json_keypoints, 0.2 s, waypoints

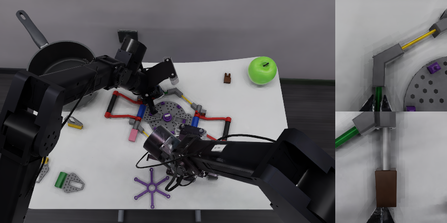R 240 -66 16, 20 -5 -98, -26 -97 -1, 0. L 462 -8 14, 16 -57 -81, -96 -28 1, 6. Camera 19 -13 841, 42 -2 -91, 0 -100 2
{"right": {"points": [216.0, -59.7, 133.5, 243.0, -55.9, 16.2, 237.7, -75.2, 16.1]}, "left": {"points": [443.4, 59.6, 111.1, 449.8, -11.8, 14.0, 474.6, -4.7, 13.8]}}

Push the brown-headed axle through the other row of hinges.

{"right": {"points": [223.3, -63.4, 133.2, 251.1, -60.5, 16.1, 245.7, -80.2, 16.1]}, "left": {"points": [439.4, 62.4, 102.6, 446.0, -5.5, 3.4, 465.2, 0.1, 2.9]}}
